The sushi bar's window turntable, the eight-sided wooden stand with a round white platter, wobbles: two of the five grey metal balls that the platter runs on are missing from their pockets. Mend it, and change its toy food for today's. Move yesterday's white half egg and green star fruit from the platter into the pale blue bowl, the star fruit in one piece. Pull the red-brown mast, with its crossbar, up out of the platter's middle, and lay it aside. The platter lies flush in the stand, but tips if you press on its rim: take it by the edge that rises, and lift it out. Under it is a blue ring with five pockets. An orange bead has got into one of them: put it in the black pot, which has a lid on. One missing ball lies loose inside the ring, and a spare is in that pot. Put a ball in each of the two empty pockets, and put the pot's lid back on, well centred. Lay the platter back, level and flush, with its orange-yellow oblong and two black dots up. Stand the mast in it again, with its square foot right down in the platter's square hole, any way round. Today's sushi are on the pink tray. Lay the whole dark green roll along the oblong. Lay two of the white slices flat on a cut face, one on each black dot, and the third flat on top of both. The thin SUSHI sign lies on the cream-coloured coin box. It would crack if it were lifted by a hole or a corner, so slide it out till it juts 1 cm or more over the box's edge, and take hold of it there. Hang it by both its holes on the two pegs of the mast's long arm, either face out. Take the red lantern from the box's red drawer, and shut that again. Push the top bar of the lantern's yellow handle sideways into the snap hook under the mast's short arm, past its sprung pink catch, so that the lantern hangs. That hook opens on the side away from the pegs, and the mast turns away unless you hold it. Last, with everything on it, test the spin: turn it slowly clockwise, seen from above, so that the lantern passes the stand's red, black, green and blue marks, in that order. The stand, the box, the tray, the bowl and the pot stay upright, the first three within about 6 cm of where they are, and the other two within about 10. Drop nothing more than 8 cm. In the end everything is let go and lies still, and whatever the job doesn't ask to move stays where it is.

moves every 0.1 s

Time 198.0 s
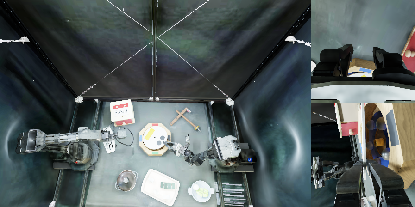C564 R517791321421526556522596485005 L440774316519598505471501596035

R503505502 L497509499500500503500
R503505502 L497509499500500503500
R502506501 L496509498499500504500
R502504502 L496509499499500504500
R501501501 L496509498499500504500
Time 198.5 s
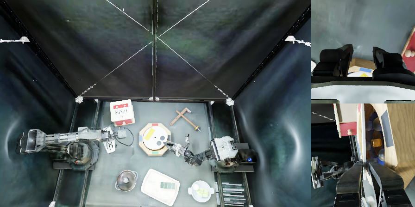C564 R517792321421526556521597486005 L440774316519598505471501596035

R500500500 L496509499500500504500
L496509499500500504500
L497508499500500503500
L497509499499500503500
L497509499499500504500
L497509498499500504500
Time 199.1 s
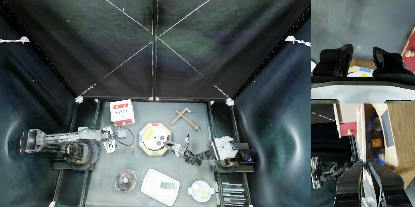C564 R517792321421526556521597486005 L440774316519598505471501596035

L496509499499500504500
R502500501 L497508499499500503500
R501499502 L497508499499500503500
L497509499500500503500
L497509499500500503500
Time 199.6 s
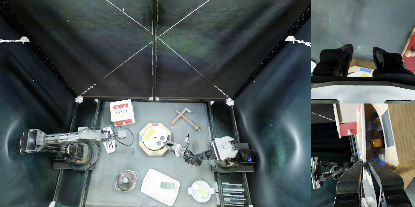C564 R517792321422526556522597486005 L440774316519598505471501596035

L496509499500500504500
L497508499500500504500
L496509499499500504500
L496509499499500504500
L497509499499499503500
L497509499499499503500
L497508499500500503500
L497508499500500504500
L496509499499500504500
L496509499499500504500
L496509499499499504500
L497509499500500503500
L497509499500500503500
L497509499499500503500
L496509499499500504500
L496508498499500504500
R499497500498500497514 L496508499500500503500
R498494500495500494513 L497509499500500503500
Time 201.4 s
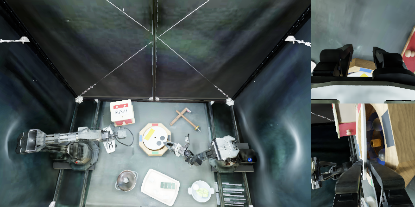C564 R517792321422529556525596485011 L440774316519598505471501596035

R497493500493500492521 L497509499500500504500
R496494499492500492513 L496509499499500504500
R494495498491500492507 L496509499499500504500
R493496498491500492500 L496509499499499504500
R492495498491501492500 L497509499500500503500
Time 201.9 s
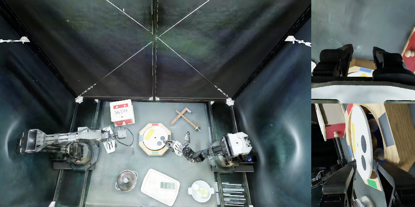C564 R518792322429548552540588475027 L440774316519598505471500596035

R492494498491501493500 L497509499499500503500
R492495498491500493509 L497509498499500504500
R492496497491500493509 L497509499499500504500
R492495497491501493505 L496509499500500504500
R492495497491501493500 L497508499500500503500
